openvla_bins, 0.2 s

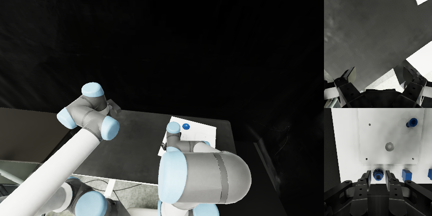R 58 309 999, -2 70 71, 95 23 -20, 27. L -291 122 794, -3 68 73, 71 53 -47, 85. Camera 964, 3 -70 -71

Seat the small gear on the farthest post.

128 127 127 128 128 128 1 128 128 128 128 128 128 255
